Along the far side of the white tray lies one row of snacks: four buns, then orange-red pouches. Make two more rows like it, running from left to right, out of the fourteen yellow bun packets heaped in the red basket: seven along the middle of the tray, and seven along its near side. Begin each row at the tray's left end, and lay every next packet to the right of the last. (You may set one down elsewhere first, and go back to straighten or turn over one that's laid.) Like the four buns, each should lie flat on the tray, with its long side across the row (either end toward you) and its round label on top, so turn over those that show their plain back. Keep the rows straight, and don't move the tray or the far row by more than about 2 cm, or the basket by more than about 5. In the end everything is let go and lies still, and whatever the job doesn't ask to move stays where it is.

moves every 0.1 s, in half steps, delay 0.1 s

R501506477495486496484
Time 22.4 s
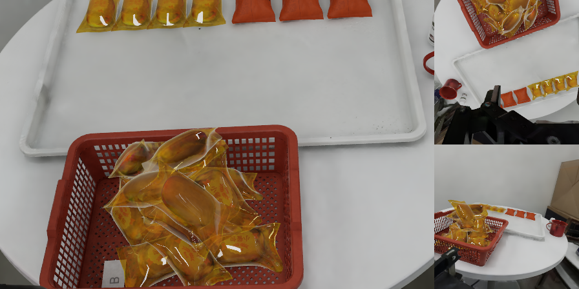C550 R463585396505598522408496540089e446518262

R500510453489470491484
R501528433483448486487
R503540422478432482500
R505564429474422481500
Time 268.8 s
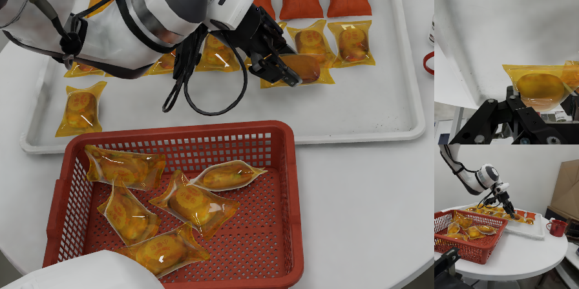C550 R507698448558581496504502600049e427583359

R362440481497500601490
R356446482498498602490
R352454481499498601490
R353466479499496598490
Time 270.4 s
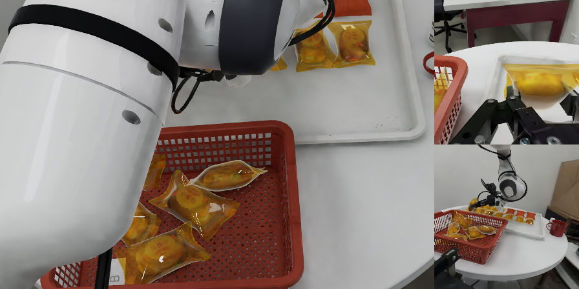C550 R435692443407537495494499600049e478586359

R491542511496500505490
R494522511
R496512507e505532497
R497504503494498501540e507522498
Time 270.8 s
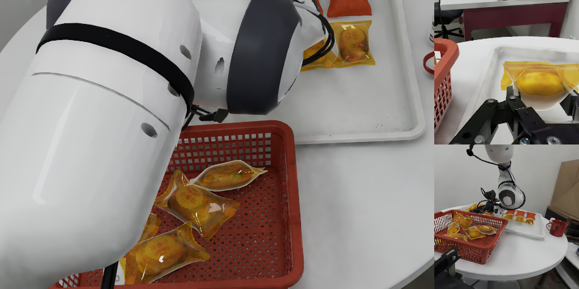C550 R434700444406533496495498600049e478596359

R500502497494498501540
R512500489493496499540
R521498484491496498532
R531494482491496498523
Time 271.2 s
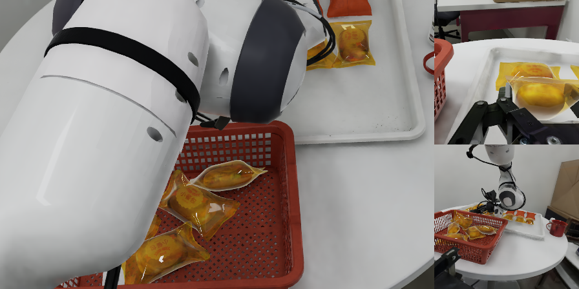C550 R434699446405532498496496600069e479598359

R538490479490494497515
R532492477490494497506
R525494479491494495500
R512498479491494495500
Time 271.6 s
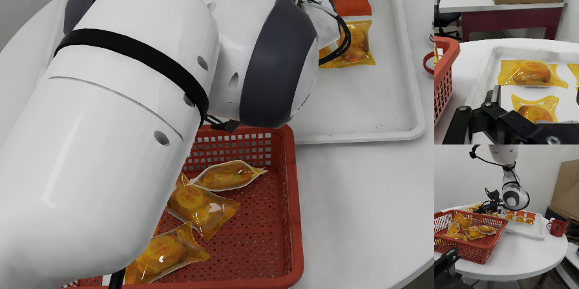C550 R439698445405531498497496600088e481598358

R504500480489494494500
R498502480489494494500
R498502480489494494500
R498502480489494494500
R498502480489494494500
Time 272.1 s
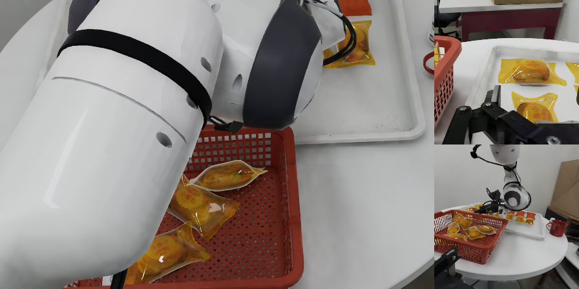C550 R441698445405531498497496600088e482598358

R497498485491494495500
R496496489493496496500
R497494495494498498500
R498494499
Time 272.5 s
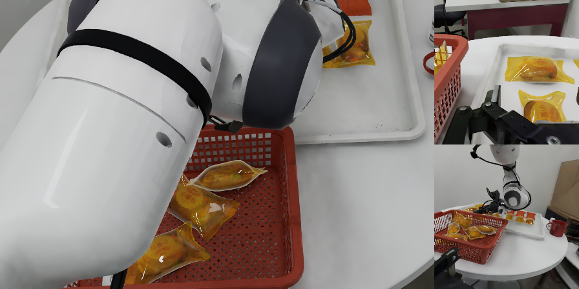C550 R441698443406533495494499600088e482598358

R498496499
hold
hold
hold
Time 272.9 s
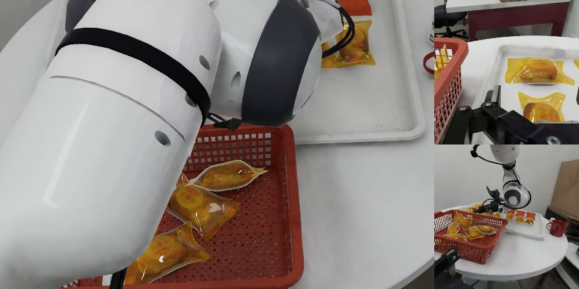C550 R440697443406533494494501600088e482597358

hold
hold
R508482496501502483484
R515464497500502466484
R520464498500504438487
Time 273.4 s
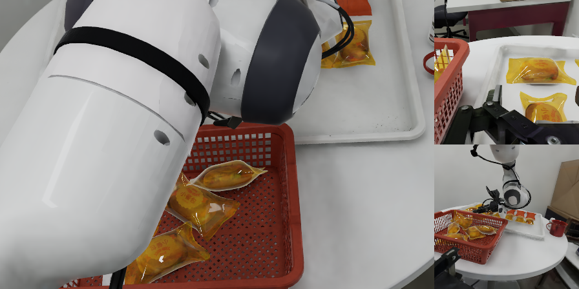C550 R441697443406535494494501600081e481594358

R519468495497506417500
R516476490497508404500
R513484482498508399500
R515492476498510399500
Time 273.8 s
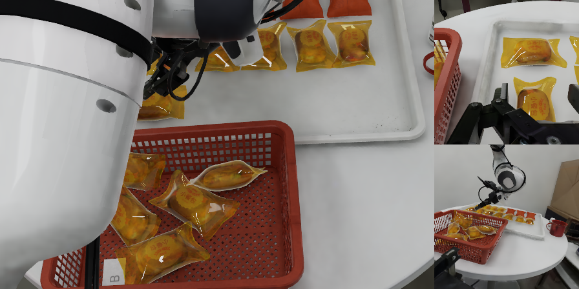C550 R444694445426567496498504600073e471574358

R519498474499512401500
R522504477503514406500
R523508482505514410500
R517508488504510439500
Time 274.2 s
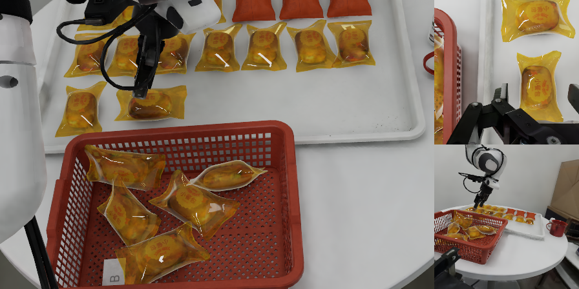C550 R446693443467594497505504600073e451558354

R512506495505506465500
R513504500504502485500
R519502505504502493500
R516500508
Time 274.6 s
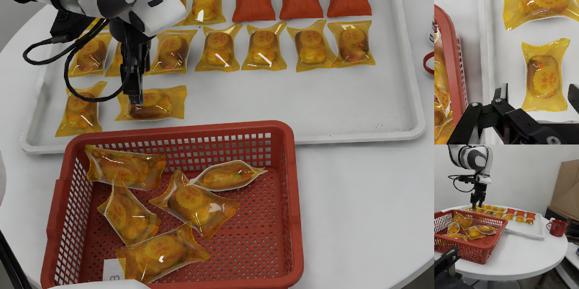C550 R446694441487599499508502600073e439555352

R505498509
R496500507
R493500505
R492502504
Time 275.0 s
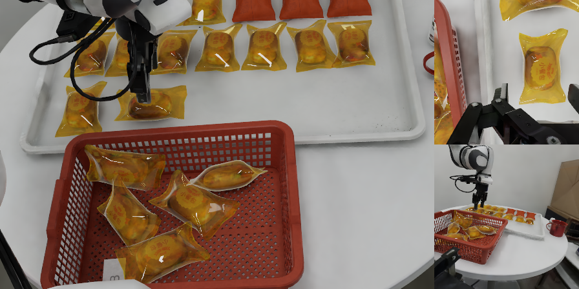C550 R449694442488599500509501600073e440555352

R493502502
R494502501
hold
hold
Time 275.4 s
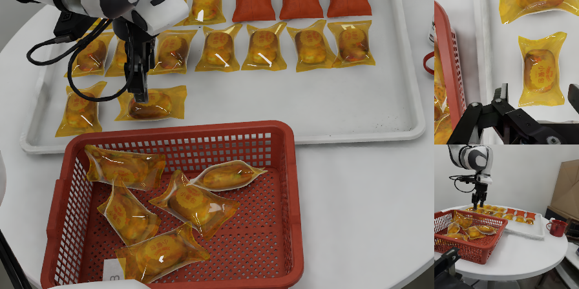C550 R448694442488599500509501600073e439555352

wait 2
R495520519499492489500
R488538537498486475500
R488566539498486475500
R488594539499490479500
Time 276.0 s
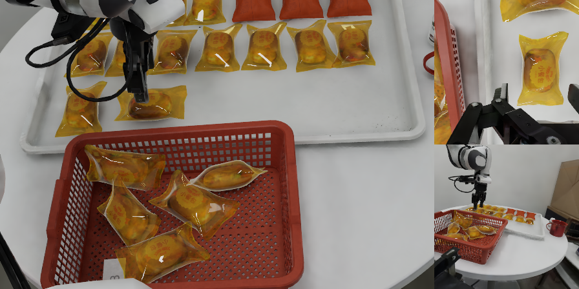C550 R447695443493600499505501600073e438557352

R496606530500494484500
R508606528501496490500
R514582524501498493500
R510556526
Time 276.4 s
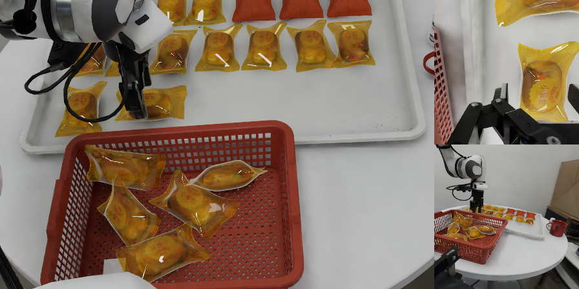C550 R445707444499600499502501600073e434566356

R506532524501500498460
R503516521501500498460
R503508518501500498460
R503508515501500498460
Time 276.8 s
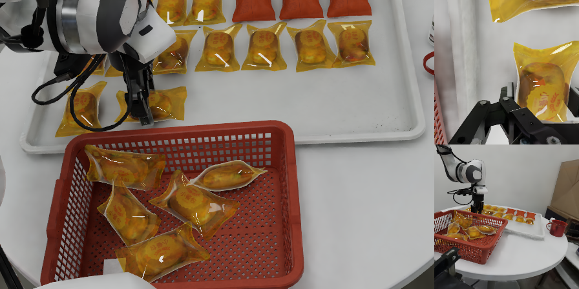C550 R446711445500600499502501600056e434570357

R503508513500500500460
R502508510500500500460
R504506508500500500460
R504506508500500500460
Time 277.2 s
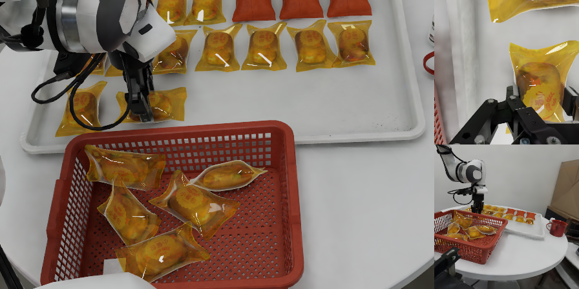C550 R446711445500600499502501600049e434570357

R502504507
R503504505
R503502505
R502502504
R503490500
R504480495
R503448503
R502418507
R500426503
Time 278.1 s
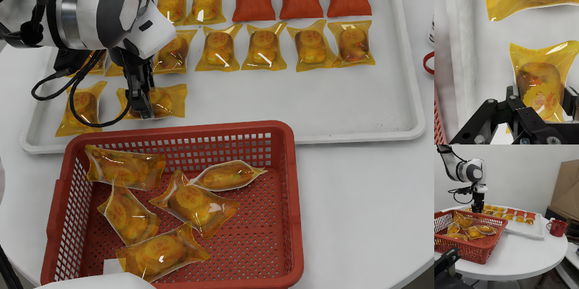C550 R446708446500600500503500600049e434568357

R496446492
R497472485
R498492480494498498490
R500500482494498498490
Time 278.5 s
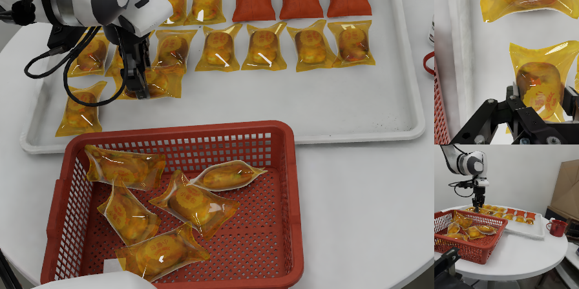C550 R446700448499600502503498600049e434564355

R500500484494498498490
R501498490
R500496497
hold
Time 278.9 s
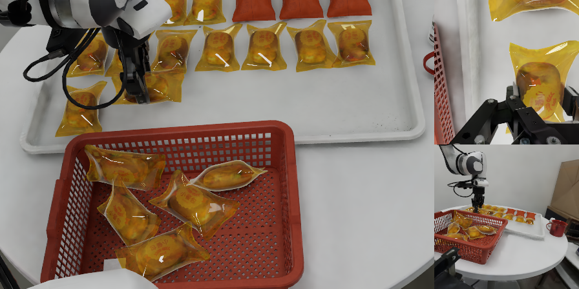C550 R446701446501600499502501600049e433563355

hold
hold
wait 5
R493488502503480500490
R487478503503462500490
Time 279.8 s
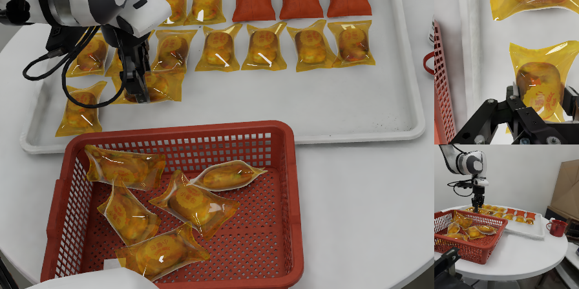C550 R446700446501600499502501600049e433563354

R480478502504440498490
R476484498504424498490
R474492494505414497490
R477500494507410498490
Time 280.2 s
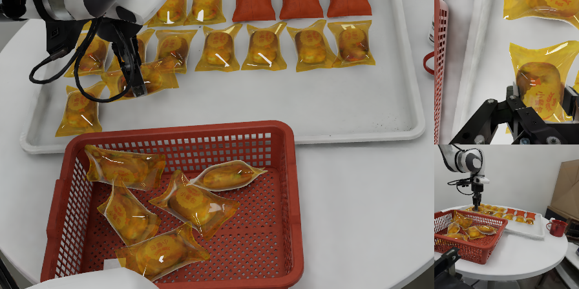C550 R443697447502600500474501597049e433561354

R480502493507410498490
R481502492508410496490
R481502495507408495490
R480502493507408495490
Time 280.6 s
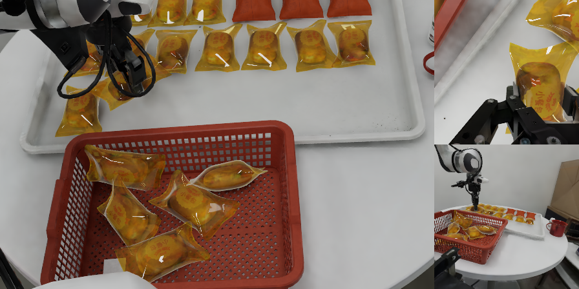C550 R440698447504600502436500576049e434560353

R478504495507408495490
R478506495507408495490
R481514495507408495490
R483520496506408492490
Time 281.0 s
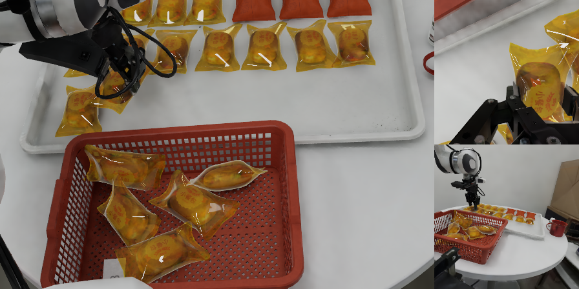C550 R436698447505600505409502541049e436559353

R488538498507434495490
R493556499506458499490
R496560502504478501490
R498560506504486501490
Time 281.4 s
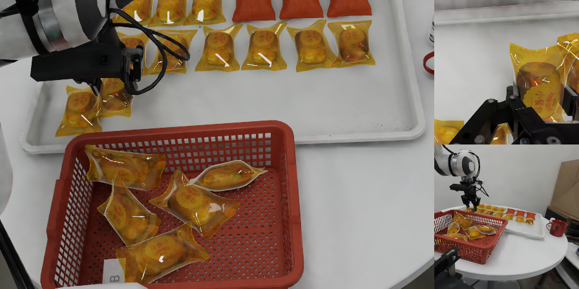C550 R435702445505600507401505512049e438560354

R499550510507490501490
R497538516507492501490
R497528519506494502514
R496520520506494502514
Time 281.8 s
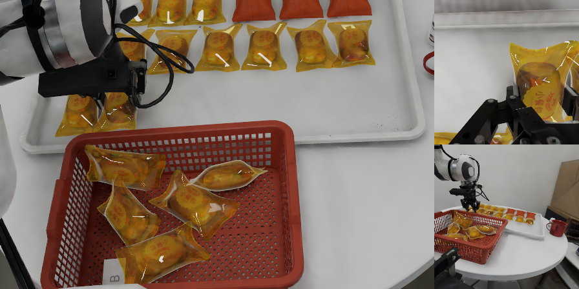C550 R435707444506600507401505509049e438563355

R496516520506494502514
R497516519506494502509
R497518516506496502500
R497518516504496501500
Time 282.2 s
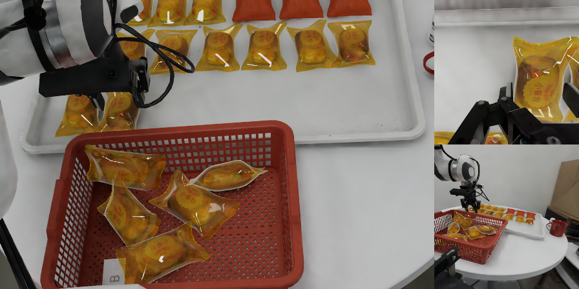C550 R435707445505600508400505509063e438563356

R497518513504496501500
R499514510
R499508507
hold
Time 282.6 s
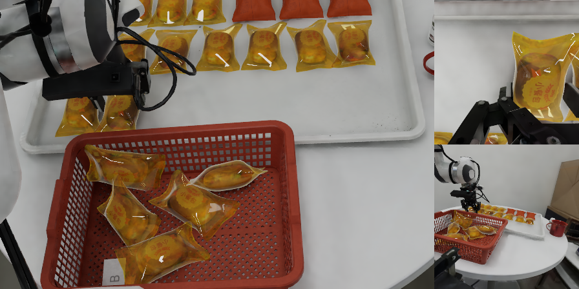C550 R435710446505599510400504507063e438565357

hold
R500484487
R502474473
R503440469497494500500
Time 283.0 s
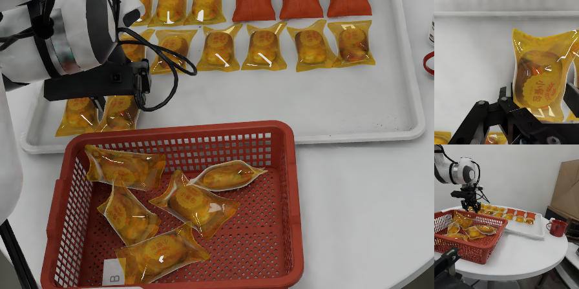C550 R435710447504599510400504507063e439565357

R504408464497490500500
R507378454490466502500
R511360439486444504500
R529376409481426507500
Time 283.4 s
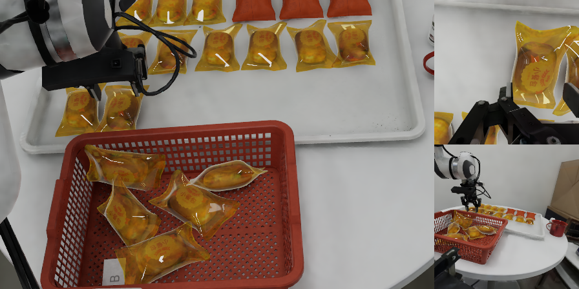C550 R434701447503599511400504496063e441560354

R543400385480416509500e596390432
R553432362481410510500
R554456350483408512500
R554470342484406513500
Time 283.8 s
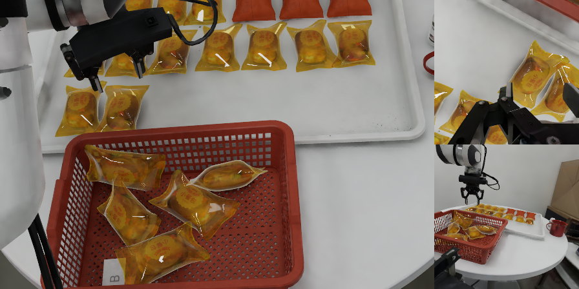C550 R440688438495600504410497456063e454548348

R551476339486406514500
R549478338489406517500
R552478338490406518500
R553480339493406520500
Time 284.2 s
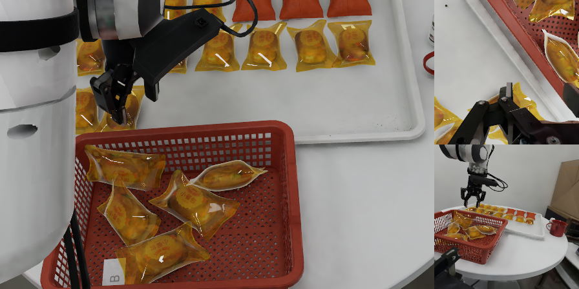C550 R448687420487599495442488420063e467541341

R553480339495406522500
R552482340498408524500
R551486342498408527500
R547494347500410528500
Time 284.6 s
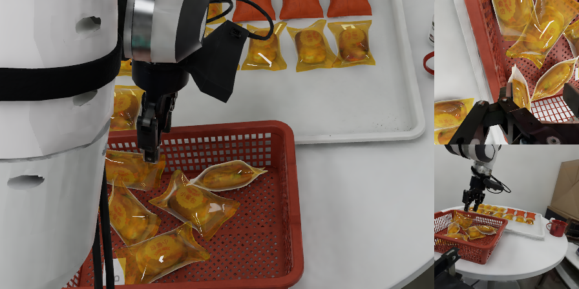C550 R456687402479597487488484402063e477537332

R545502352501410530500
R523530379501430524500
R505554403500450518500
R490546434498470509500
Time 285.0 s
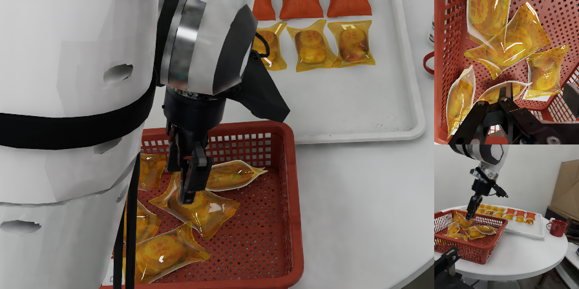C550 R464690385473594479530488405063e485536326

R482534459498484506500
R488518474499494502500
R495508481
R500502482
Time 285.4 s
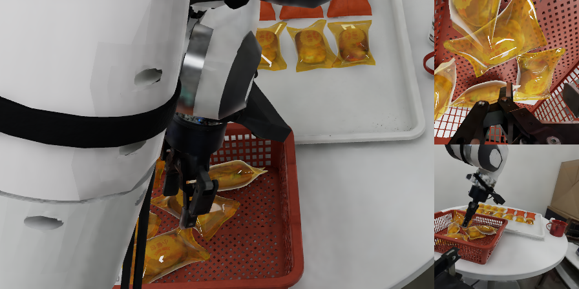C550 R462694381471593477539489408063e488539327

R500502482
R500502482
R502500486
R501498490
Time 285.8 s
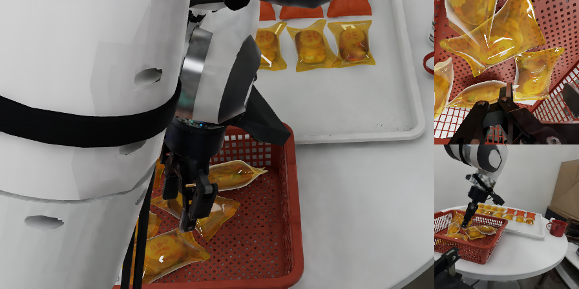C550 R462695379471593476539489409063e488539327

R501496496
R503494497
R503494500
R503494500
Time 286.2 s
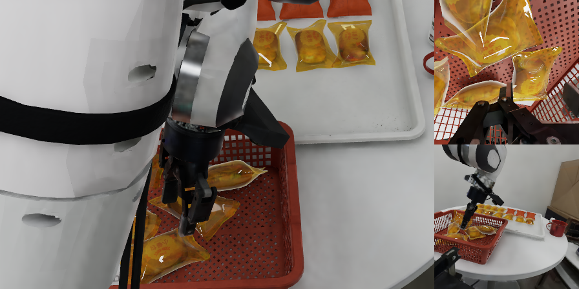C550 R462695379472593476539488409063e488539328

hold
hold
hold
hold
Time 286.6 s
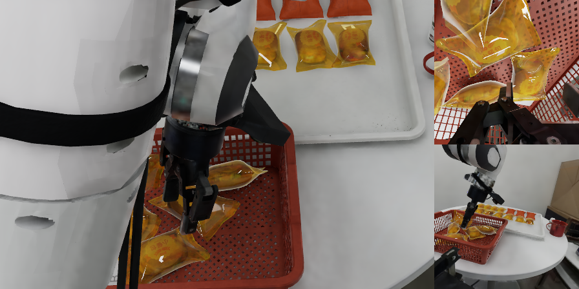C550 R462694379472593476539488409063e487538327

hold
R491526498
R484550494
R476570491
R471586491499500502500
R471588491
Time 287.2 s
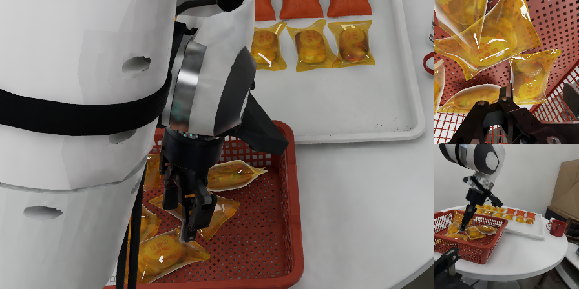C550 R461699377473593476540488409063e487540330

R472584493
R480568499
R485552506
R491534511500502500460
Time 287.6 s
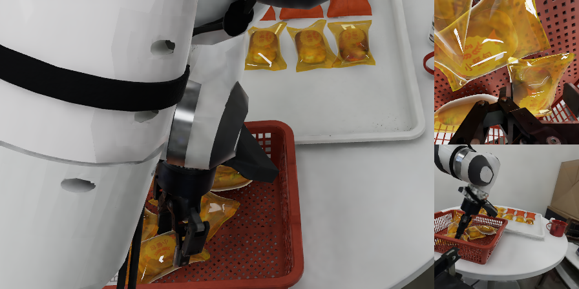C550 R458708374472593475540488409063e488546335

R497522513500502500460
R498516512501502498460
R499514510501502498460
R498514509500502500460
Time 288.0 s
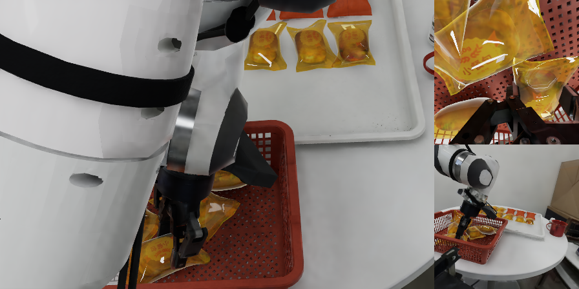C550 R457709374472593475540488409049e489547336

R498512509500502500460
R498512506500502500460
R498510506
R498508506
R499508504
R497506503
R497506503
R498496499
R498488496
R503450503
R506414508
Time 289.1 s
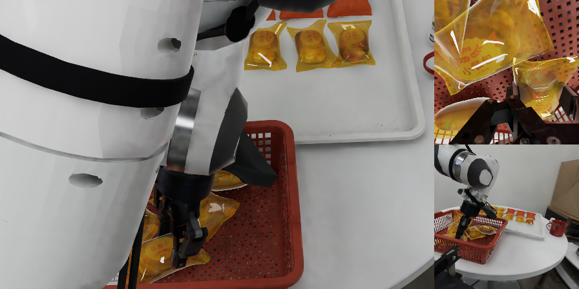C550 R457709374472593475540488409049e488546335

R511380512
R514358512
R512390502
R508430494
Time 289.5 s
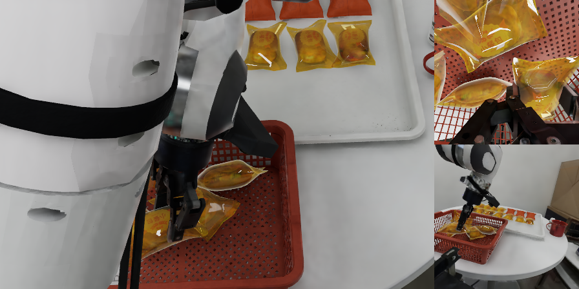C550 R459695378472593477539489409049e487539328

R502468486
R494488485
R493496489
R494496495
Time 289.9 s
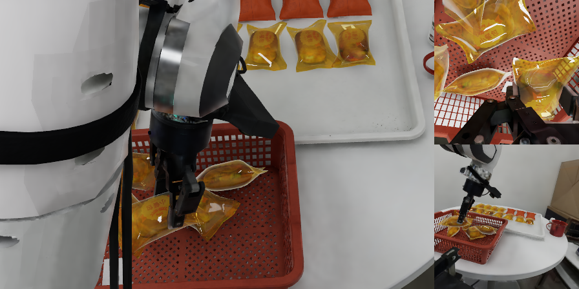C550 R460689377474594476539488409049e483533323

R496496499
R499496502
hold
hold
